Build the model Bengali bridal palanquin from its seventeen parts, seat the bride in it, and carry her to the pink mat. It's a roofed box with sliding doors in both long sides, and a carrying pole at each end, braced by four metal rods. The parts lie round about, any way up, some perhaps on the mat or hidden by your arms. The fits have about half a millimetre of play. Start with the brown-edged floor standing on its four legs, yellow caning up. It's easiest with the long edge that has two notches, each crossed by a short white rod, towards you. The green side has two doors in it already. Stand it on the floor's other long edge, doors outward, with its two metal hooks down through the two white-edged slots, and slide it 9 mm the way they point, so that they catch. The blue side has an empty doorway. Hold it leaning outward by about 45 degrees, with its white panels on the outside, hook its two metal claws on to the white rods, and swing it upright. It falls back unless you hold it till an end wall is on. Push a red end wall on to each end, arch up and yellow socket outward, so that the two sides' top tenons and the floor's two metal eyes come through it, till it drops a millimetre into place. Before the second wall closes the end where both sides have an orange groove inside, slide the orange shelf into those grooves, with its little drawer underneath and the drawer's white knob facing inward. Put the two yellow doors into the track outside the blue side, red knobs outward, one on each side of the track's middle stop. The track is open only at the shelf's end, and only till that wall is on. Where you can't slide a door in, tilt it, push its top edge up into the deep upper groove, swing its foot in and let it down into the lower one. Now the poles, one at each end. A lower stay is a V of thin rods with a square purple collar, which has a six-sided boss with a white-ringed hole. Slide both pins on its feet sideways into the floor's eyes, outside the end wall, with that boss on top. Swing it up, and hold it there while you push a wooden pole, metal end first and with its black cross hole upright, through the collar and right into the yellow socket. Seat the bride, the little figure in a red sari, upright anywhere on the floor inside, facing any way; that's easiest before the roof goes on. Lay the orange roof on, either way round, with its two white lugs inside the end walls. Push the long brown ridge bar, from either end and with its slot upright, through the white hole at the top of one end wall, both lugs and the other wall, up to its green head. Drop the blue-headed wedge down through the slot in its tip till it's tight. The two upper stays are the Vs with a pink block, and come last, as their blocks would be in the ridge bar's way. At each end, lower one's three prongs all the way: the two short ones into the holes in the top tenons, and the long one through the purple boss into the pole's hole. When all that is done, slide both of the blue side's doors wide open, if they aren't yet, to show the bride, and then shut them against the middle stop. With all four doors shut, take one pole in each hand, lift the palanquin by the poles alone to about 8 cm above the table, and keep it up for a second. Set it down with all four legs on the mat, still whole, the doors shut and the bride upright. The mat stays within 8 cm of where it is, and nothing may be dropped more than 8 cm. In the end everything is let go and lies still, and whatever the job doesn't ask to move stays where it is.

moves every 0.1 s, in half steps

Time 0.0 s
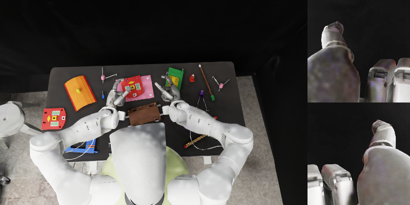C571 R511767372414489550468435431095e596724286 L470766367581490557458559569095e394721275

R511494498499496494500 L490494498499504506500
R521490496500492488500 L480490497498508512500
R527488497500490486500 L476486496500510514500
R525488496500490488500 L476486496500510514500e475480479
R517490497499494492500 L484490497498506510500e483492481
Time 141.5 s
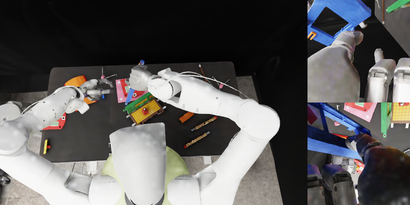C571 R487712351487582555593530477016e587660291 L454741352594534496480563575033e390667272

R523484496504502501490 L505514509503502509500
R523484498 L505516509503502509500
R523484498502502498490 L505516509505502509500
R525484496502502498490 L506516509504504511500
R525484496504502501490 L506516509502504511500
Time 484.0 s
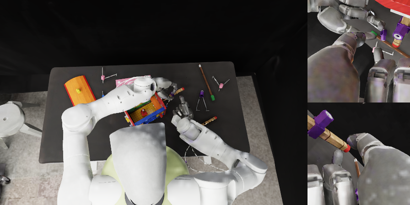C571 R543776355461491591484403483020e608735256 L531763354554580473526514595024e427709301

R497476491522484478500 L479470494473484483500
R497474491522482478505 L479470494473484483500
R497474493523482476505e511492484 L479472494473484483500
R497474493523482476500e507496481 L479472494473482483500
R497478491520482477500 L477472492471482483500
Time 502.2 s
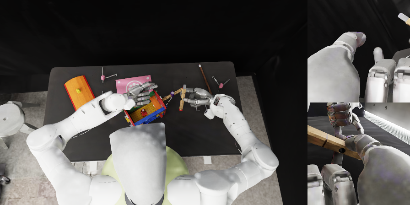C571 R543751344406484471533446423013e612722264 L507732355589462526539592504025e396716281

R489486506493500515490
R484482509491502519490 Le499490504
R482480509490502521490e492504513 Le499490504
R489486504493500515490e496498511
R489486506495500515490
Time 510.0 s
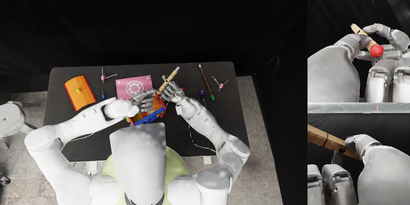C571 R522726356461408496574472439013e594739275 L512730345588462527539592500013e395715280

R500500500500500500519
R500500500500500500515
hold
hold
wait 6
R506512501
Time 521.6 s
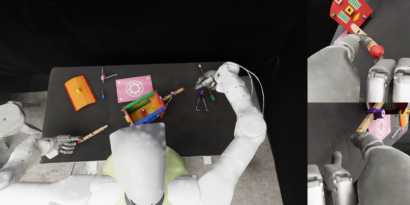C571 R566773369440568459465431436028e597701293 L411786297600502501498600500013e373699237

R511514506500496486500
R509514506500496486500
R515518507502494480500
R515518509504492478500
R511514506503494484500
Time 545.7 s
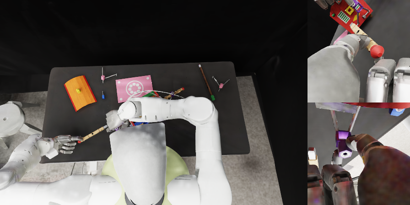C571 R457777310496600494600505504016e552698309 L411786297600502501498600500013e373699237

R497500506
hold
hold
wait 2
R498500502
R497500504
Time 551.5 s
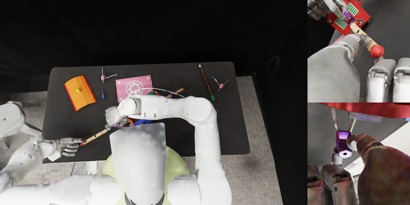C571 R455777314492600494600508502016e551699309 L416783293600503501497600498013e372695234

L506498499
L506498499
L506496499
hold
L502498500
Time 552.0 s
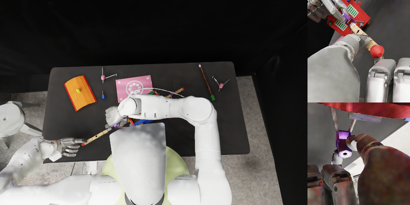C571 R455777314492599494600508502016e552699309 L418782293600503501497600498013e372695233

L504498501
L506498499
L506498499
L506498501
L504498501
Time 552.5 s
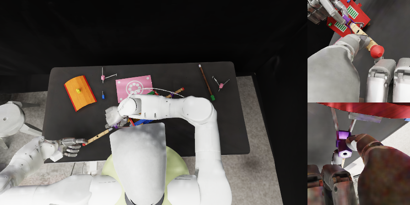C571 R455777314492599494600508502016e552699309 L419782293600503501497600498013e372695233

hold
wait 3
L502500502
L505500505
R500498500 L507500505
L507500505
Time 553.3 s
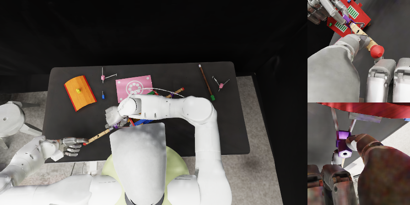C571 R455777314492599494600508502016e552699309 L420782294600503501497600498013e372695233

L506500503
L506500503
L506500503
L505500505
L505500505
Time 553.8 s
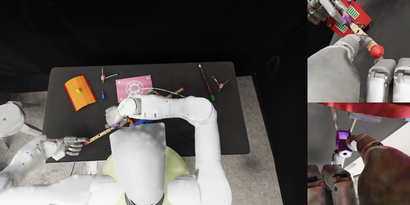C571 R455777314492599494600508502016e552699309 L422782295600503501497600498013e372695234

L505500505
L508500503
L508500503
L505500505
L505500505
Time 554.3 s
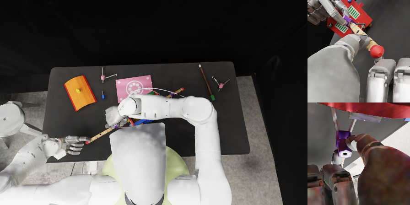C571 R455777314492599494600508502016e552699309 L423782296600503501497600498013e372696234

L508500503
L506500503
L504500503
L506500503
L508500503
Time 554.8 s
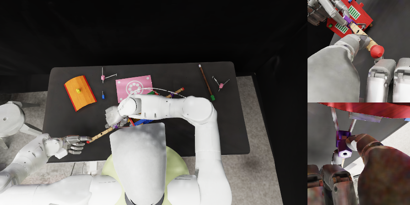C571 R455777314492599494600508502016e552699309 L424782296600503501497600498013e372696234

L507500505
L505500505
L504500503
L506500503
L506500503
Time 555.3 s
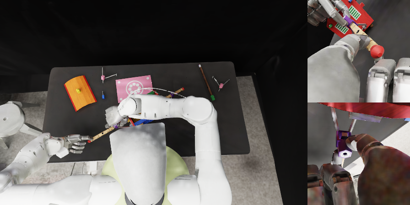C571 R455777314492599494600508502016e552699309 L426782297600503501497600498013e372696235

L506498503
L508500503
L507500505
L506500503
hold
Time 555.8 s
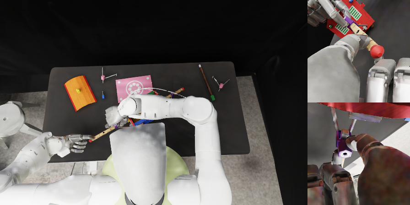C571 R455777314492599494600508502016e552699309 L427782298600503501497600498013e372697235

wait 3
L502500502
L506500503
L506498503498500502490
L506498503
L508500503
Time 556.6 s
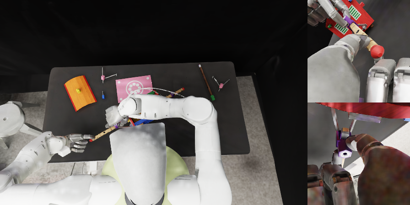C571 R455777315492600494600508502016e552699309 L428782298600504501496600496012e372697236

L509500504
L508498503
L506498503
L504496503
L504496503
R496498497 L504496503
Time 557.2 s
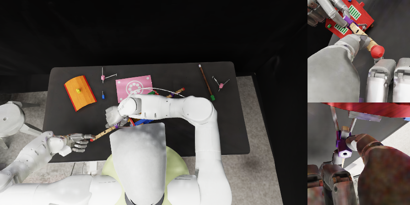C571 R455777314492600494600508502016e552699309 L429782299600504501496600496012e372697236

hold
L504498503
L508500503
L508500503
L506500503
L505500505
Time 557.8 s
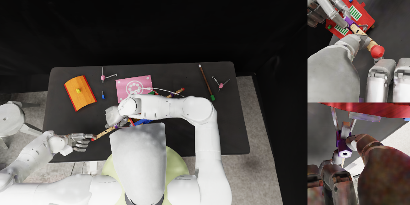C571 R455776314492600494600508502016e552699309 L430782299600504501496600497012e372697236

L507498505
L504498503
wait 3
L504500501
L506500503
L506500503
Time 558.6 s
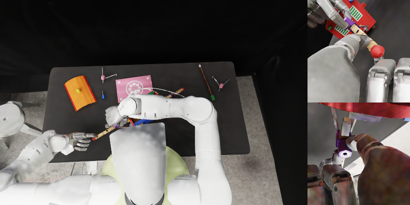C571 R455776314492599494600508502016e552699309 L432782300600504501496600496012e373698237

L506500503
L508500503
L507500505
L504500503
hold
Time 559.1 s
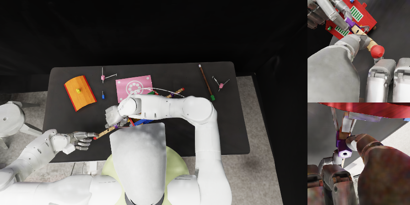C571 R455776314492599494600508502016e552699309 L433782301600504501496600497012e373698238

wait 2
L502502500
L506502503
L507500505
L506500503
L506502503
L505502505
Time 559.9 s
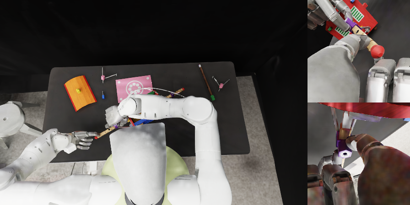C571 R455776314492599494600508502016e552699309 L435782302600503501497600497012e373699238

L504500503
hold
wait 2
L502502502
L506502503
L508500503
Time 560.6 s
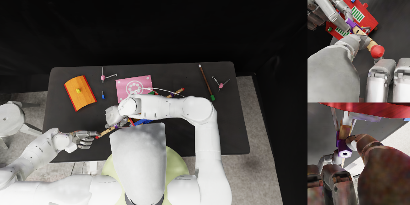C571 R455776314492599494600508502016e552699309 L436782303600503501497600497012e373699239

L506500503
L506502503
L506502503
L504500503
hold
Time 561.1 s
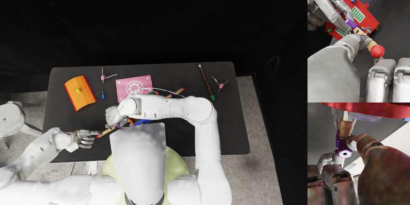C571 R455776314492599494600508502016e552699309 L437782304600503501497600497012e373700239

hold
hold
L502502500
L504502503
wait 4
R500502500 L502500500
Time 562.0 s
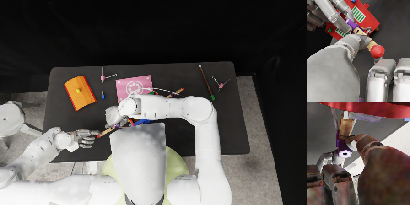C571 R455776314492599494600508502016e552699309 L437782304600503501497600497012e373700240

L502498502501502504490
L503498505
L506500503
L506500503
L506500503
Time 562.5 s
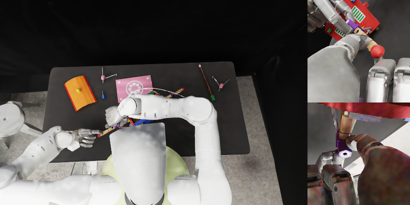C571 R455777314492599494600508502016e552699309 L438782305600505500495600497012e373700240

L506500503
L506500503
hold
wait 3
L502500500
L506500503
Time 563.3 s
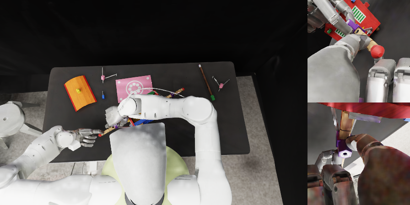C571 R455777314492599494600508502016e552699309 L439782305600505500495600497012e373700241

L508500503
L508500503
hold
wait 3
L502500500
L504500503
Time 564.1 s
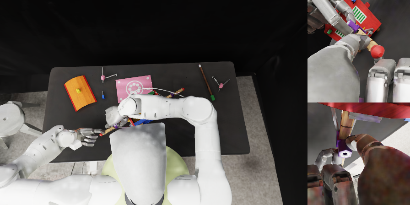C571 R455777314492599494600508502016e552699309 L441782306600505500495600497012e373701241

L506500503
L506500503
L506500503
L506500503
L506500503
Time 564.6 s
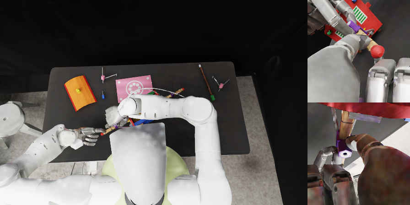C571 R455777314492599494600508502016e552699309 L442782307600505500495600497012e373701242

L504500503
hold
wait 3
L504500503
L506498503
L506498503
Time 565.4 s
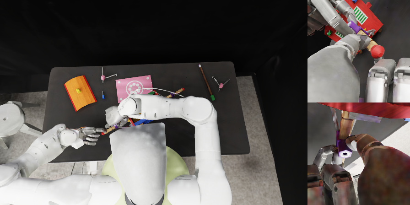C571 R455777314492599494600508502016e552699309 L443782307600505500495600497012e373702242

hold
hold
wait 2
R502498500500500500514 L498500502500500500514
R502494500500500500513 L496500501500500500512
R502494500500500500511 L496500501500500500509
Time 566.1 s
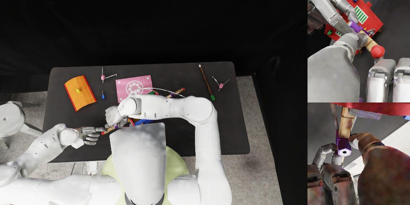C571 R455776314491599494600509502024e552699309 L443782308600506500494600497019e374702243

R502498500
hold
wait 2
R502488500 L489500504
R502476500 L480500509
R504472503 L478500512
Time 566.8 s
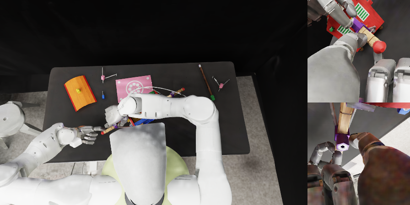C571 R455773314492599494600509502025e553697309 L440782309600506500494600497020e374702243

R504474503 L476500512
R504476503 L478500510
R505476507498506502500 L479500513502502502500
R506476513495510503500 L481500517503504507500
R505478517495510503500 L480500519505506509500
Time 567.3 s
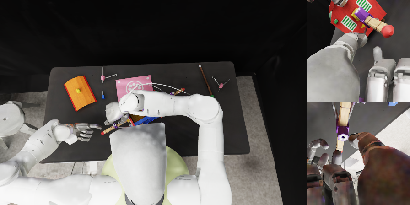C571 R456766316490599492599510498025e556695309 L434782313600509498491600499020e374702244

R505478517495512503500 L480500519505506509500
R505482515495510503500 L485500516505504507500
R505486517495510503500e510486500 L487502516506506509500
R504486521495514503500e512488500 L487502518506508511500
R506484523495516505500 L489500518506508511500
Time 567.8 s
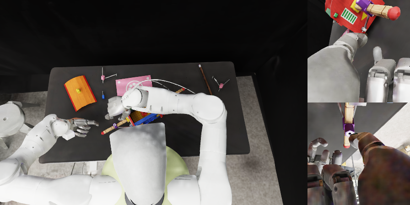C571 R458761321485598489598513486025e559693309 L430782317598518493483598505020e374703246

R508484524495516505500 L489502518508508514500
R505490515497510504500 L492502513505506509500e501490516
R505492515495512503500 L491500515505506509500e503490519
R506490521493516505500 L488498522508508512500
R510488524495516505500 L488502520508508514500
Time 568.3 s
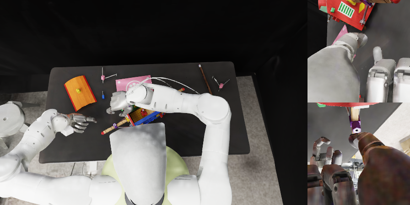C571 R459759325480597487595516474025e563694308 L427782321595527488474596511020e375701249

R510488524495516503500 L489500518508510514500
R505494515496510501500 L492500513505506509500
R507496516497510504500 L492502513505506507500
R510496522495514503500 L489502516506508511500
R514494525495516503500e515496497 L488500520506508511500
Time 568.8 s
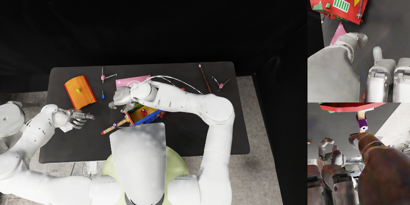C571 R462756331475596486590518460025e567694308 L424783326591538483465592519020e376701252

R514494525495516503500 L488502520506508513500e504488521
R509496518497512504500 L492502513505506509500e503484517
R509498518497512504500 L491498517506506509500
R513498521497514504500 L489500516506506511500
R516498525497516504500 L489500518506508511500
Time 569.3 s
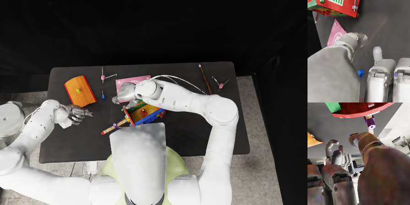C571 R465756337470595486584519449025e571695307 L421783330585548479457587526020e376699256

R514498525495516503500 L489502518506508511500
R511498518495512503500 L491502515506506509500
R513500519497512504500 L491500515506506509500e505484515
R516502523497514504500 L489500516506508511500e507482519
R516500523497514504500 L488498520506508511500
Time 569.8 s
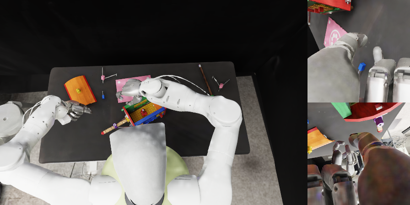C571 R469755342466593487576519438025e575696306 L418783335578558477451580534020e378697260

R516500523497514504500 L491502519506506511500
R514500523498514502500 L491502515506506511500
R514502523498514502500 L489500514506508509505
R517504521497514504500 L489502516506508509505
R517504521497514504500 L491502517506506511500e509482520
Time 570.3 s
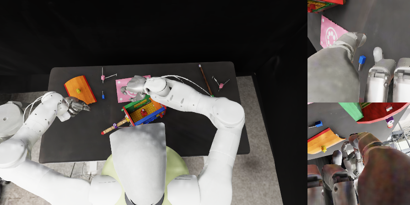C571 R472756348462592489568519429025e578698305 L415784338572565475447574541023e379697262

R516502523496514501500 L491500517506506511500e509478520
R516502523495514503500 L491498519506508511500
R512502514498510502500 L494502511503504507500
R512502514500510502500 L494500511503504507500
R515504517500512502500 L489500514506506509500
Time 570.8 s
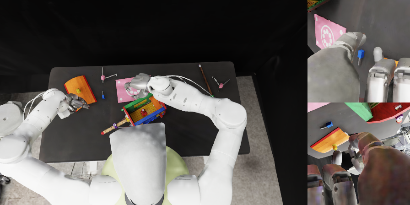C571 R476756353459591492558519421025e580699304 L413784342563573475442566548024e381694266

R519504520498514502500 L489502516506508509500
R519504522497514504500 L489502514506508509500e509484518
R519504522497514504500 L491502515506506511500e511482518
R512502514498508502500 L494498513505504507500
R512502514498508502500 L494500511503504507500
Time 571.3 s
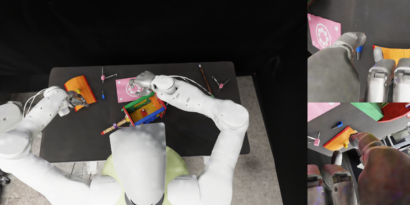C571 R481757358457590494549518414025e582700302 L410784346556579475440559554024e382692269

R517504517498512502500 L492502513505506509500
R521504520498514502500 L489502516506508511500
R521504518498514502500 L489502516506508511500
R521504520498514502500 L491500517506506509500
R514504515500510502500 L494500511505504507500e510484514
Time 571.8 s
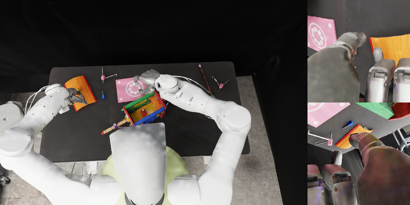C571 R486758362455589498538517409025e585701301 L408785350547585476439551560024e384691272

R516504513500510502500 L492502511505504507500e511484516
R520504516498512502500 L491500515505506509500
R521504518498514502500 L491500515504508511500
R524504516498514502500 L491500515506508511500
R524506516498514502500 L491502517506506509500
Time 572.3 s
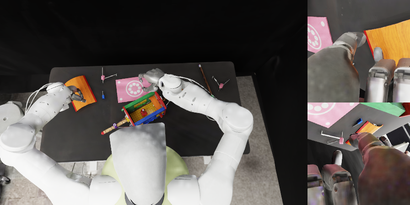C571 R491760366454589501527515405025e587702300 L405785354538590478438542566024e386688275

R518504513500510502500 L492502513505504507500
R518504513500510502500 L492502511505506507500
R522504514498512502500 L492502513505506509500
R524506514498512502500 L491502515505506509500
R524506516498512502500 L489502514505506509500
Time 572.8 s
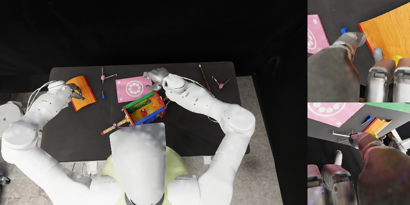C571 R496761370453588504517514402025e589703299 L403785357530593480439535571024e387688277

R524506516498514500500 L492502513505506509500e512490512
R520504514500512500500 L492502511505506509500e512488512
R520504512500512502500 L493498515506506509500
R524506512498512502500 L491500515506506509500
R526506513498512502500e507492497 L491502515505506509500
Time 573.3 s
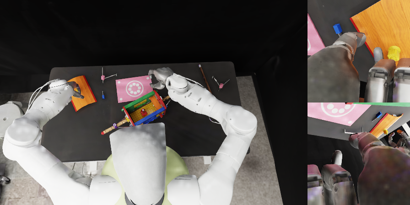C571 R502762373453588509505512401025e591704297 L400785361521596483440526576024e390687279

R526506513498512502500 L492502513505506509500
R524504512500512500500 L492502513505508509500
R524506512500514500500 L492502513505508509500
R524506512498512502500 L492502513505506509500
R526506513498512502500 L492502513505506509500
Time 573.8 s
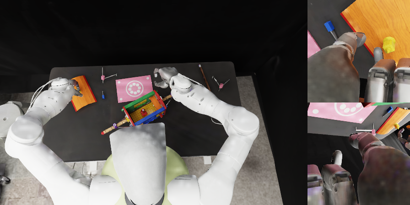C571 R508764376453587512495511401025e592703296 L398786364513598486443519580024e391687281

R526506513498512500500 L492502513505506509500
R525506510498512500500 L492502513506506509500
R525506510500512502500 L492502513506506509500
R527506511500512502500 L492502513505506509500
R519504507498508500500 L494502509503504505500
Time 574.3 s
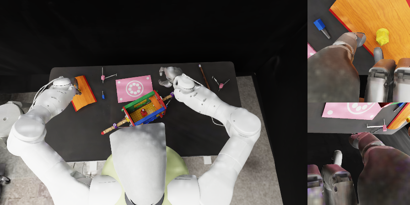C571 R515765379454587516483510402025e594704295 L396786368503600491446510584024e393687283

R517504507498508500500 L495502507503504505505
R523506510500510500500 L492502511503506509505
R527506511500512502500e504490499 L492502513505506509500
R527506509498512502500e504488501 L494502513505506509500
R527504511498512500500 L492502511505506509500
